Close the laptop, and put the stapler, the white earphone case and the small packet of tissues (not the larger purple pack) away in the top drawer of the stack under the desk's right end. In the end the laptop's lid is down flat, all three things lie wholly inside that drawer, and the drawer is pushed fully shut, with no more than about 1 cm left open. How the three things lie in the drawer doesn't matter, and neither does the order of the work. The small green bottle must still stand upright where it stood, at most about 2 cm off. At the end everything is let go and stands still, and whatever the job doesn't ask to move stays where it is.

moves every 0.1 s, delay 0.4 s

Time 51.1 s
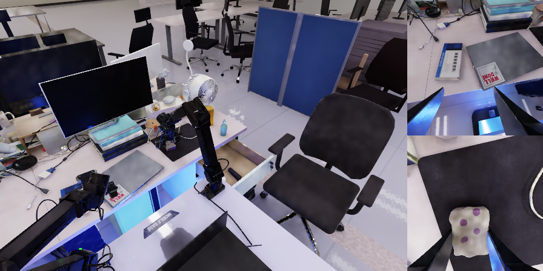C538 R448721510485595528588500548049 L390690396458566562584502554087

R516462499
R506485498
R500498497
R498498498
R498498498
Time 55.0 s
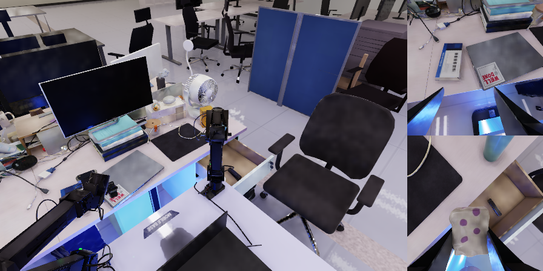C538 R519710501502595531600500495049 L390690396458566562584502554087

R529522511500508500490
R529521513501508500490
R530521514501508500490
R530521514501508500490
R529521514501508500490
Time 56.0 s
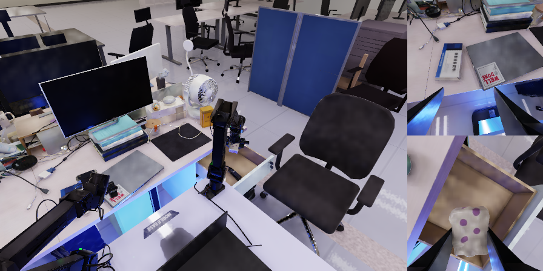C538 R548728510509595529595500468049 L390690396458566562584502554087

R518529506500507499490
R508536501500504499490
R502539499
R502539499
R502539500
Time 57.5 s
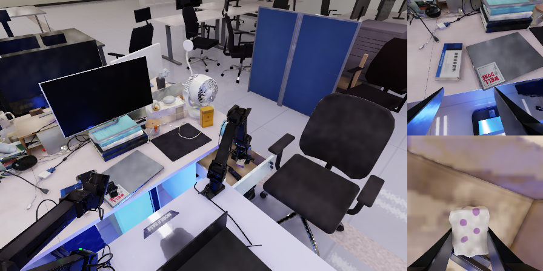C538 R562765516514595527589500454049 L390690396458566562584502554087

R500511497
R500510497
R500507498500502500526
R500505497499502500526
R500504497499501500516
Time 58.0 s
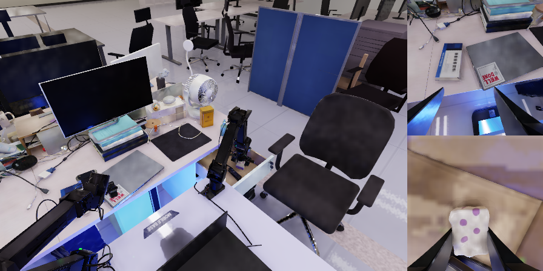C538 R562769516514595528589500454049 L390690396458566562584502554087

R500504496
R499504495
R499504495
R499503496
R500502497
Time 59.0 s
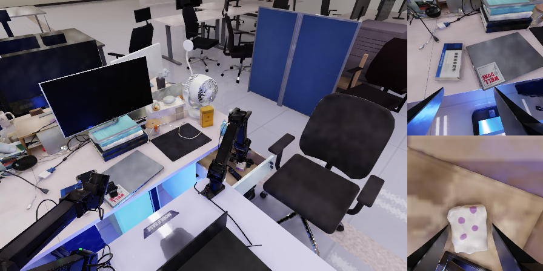C538 R562771515514595527588500453073 L390690396458566562584502554087

R498454496
R493442488502503506500
R486446478502504511500
R480453467500505515500
R479453467501505516500
R484460464502506516500
R490469461501505516500
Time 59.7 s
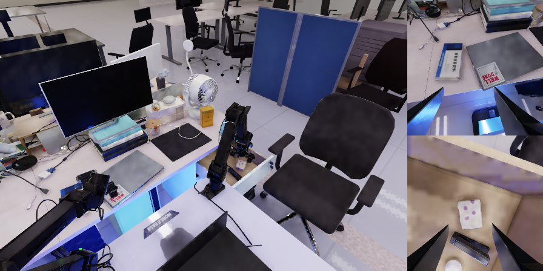C538 R561755512512595528587504450073 L390690396458566562584502554087

R497483460501504514500
R501491462501502513500
R503495467502501511500
R504495469502501510500
R505496468503501510500
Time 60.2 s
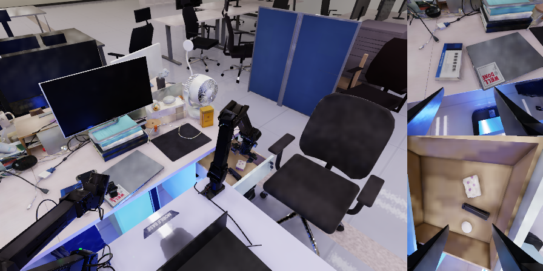C538 R557736495494595530577524440073 L389690396458566562584502554087

R506496468503501510500
R506497469503500510500
R506497468503500510500
R505497469503501510500
R505503471504501510500
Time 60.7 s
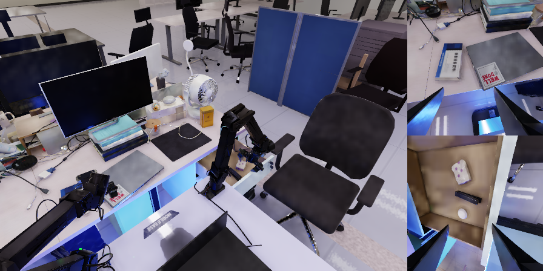C538 R561734478481593532567536435073 L389690396458566562584502554087

R505510473506501510500
R502508481505500508500
R501516491506499506500
R502525495507498506500
R503528495507499506500
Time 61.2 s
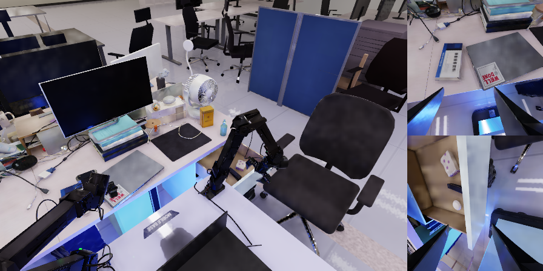C538 R567736461471589536558546433073 L389690396458566562584502554087

R500528502509499505500
R496531508510500506500
R495519508508500505500
R488505517507500504500
R480498527508500504500
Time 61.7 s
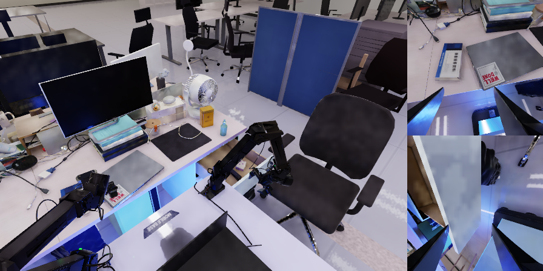C538 R569748455462583541553556436073 L389690396458566562584502554087

R474498531508500506500
R471497534509501508500
R467495538511502510500
R467495538511502510500
R468494536510502510500
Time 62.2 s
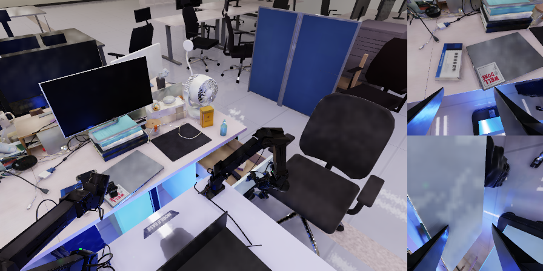C538 R565756460458578547551563442073 L389690396458566562584502554087

R469494535509503510500
R470494534509503510500
R470495535510502509500
R469495535510502509500
R471495534510502509500
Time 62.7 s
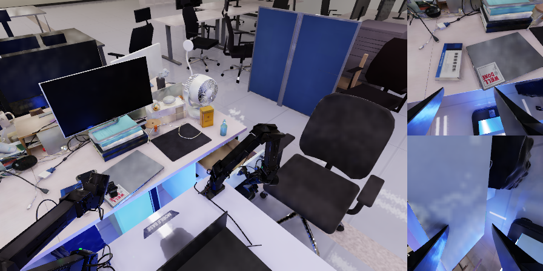C538 R553758474452569554546572448073 L389690396458566562584502554087

R471495534509502509500
R472495533508502509500
R472495532508501509500
R473495532507501508500
R474494532507501506500
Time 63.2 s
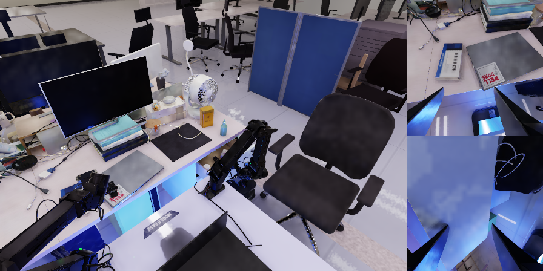C538 R540758488447559561539581455073 L389690396458566562584502554087

R475494530506500505500
R484494521505500505500
R487494517504500504500
R486495515503500504500
R486496515503499503500
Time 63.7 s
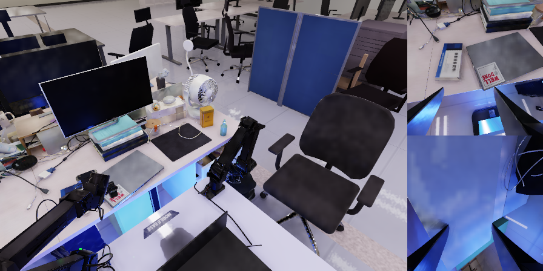C538 R528759501444551565532586461073 L389690396458566562584502554087

R487496514504498502500
R490496511503499502500
R492496509503499502500
R492496508503499501500
R492496508503498501500
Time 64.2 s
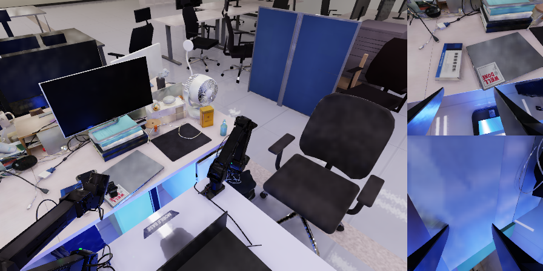C538 R522759508443547568528588463073 L389690396458566562584502554087

R492496508503498501500
R493496507503498501500
R495496505502498501500
R495496505502498500500
R495496504503498500500
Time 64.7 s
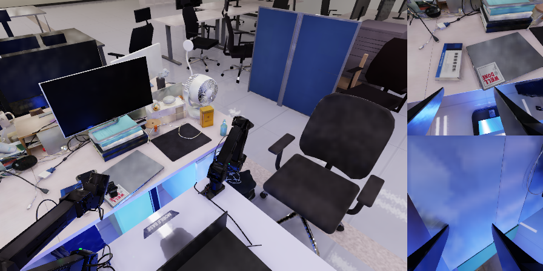C538 R519759512442545568527589464073 L389690396458566562584502554087

R496496504503498499500
R496496505503497499500
R496496505503497499500
R496496504503497500500
R496496504503497500500
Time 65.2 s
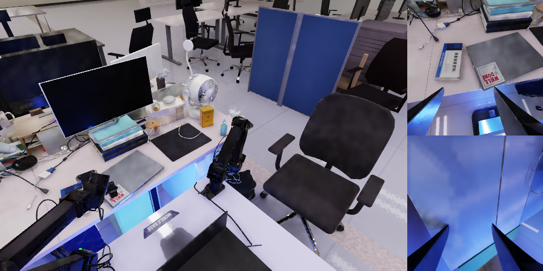C538 R519759512443545569525589463073 L389690396458566562584502554087

R496496505503497500500
R496496505503497500500
R496496505503497499500
R496496505503498499500
R496496505503498499500
R505487495503497499514
R514477484503497499514
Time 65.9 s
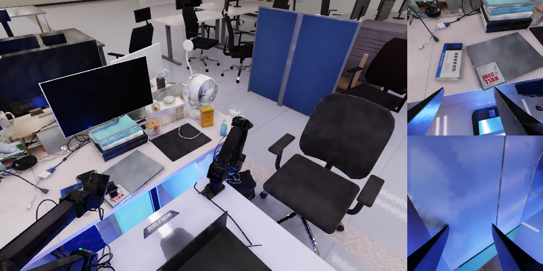C538 R519759512442544569525589463073 L389690396458566562584502554087

R519470477504497500508
R518473471502497502500
R507483481501496502500
R497492491501497502500
R493496497502497502500
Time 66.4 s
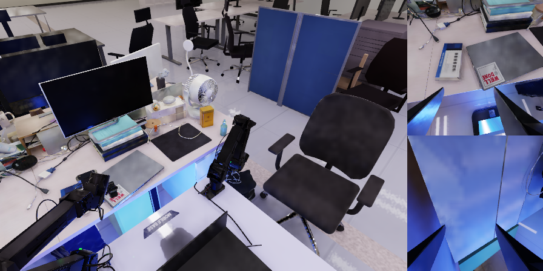C538 R523754509443545569527589464086 L389690396458566562584502554087

R496495500502498501500
R497495500502498502500
R496496500502499502500
R497496500
R499498501
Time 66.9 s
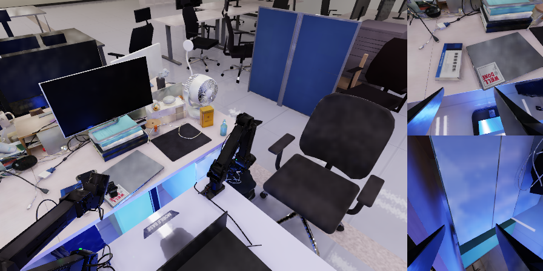C538 R527750503442545568527589464087 L389690396458566562584502554087

hold
hold
hold
hold
hold
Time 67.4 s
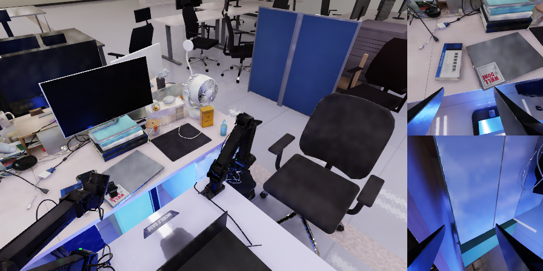C538 R526749503441543568526590466087 L389690396458566562584502554087

hold
hold
hold
hold
hold
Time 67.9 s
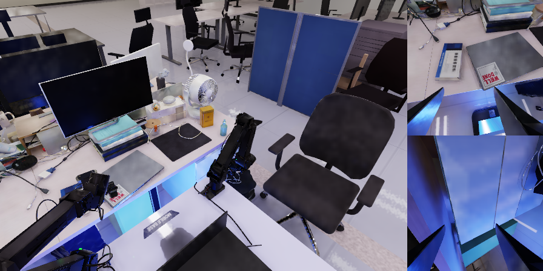C538 R526748503441543568526590466087 L389690396458566562584502554087

hold
hold
hold
hold
hold
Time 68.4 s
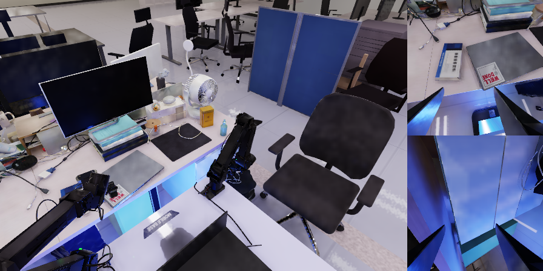C538 R526748503441543568526590466087 L389690396458566562584502554087

done
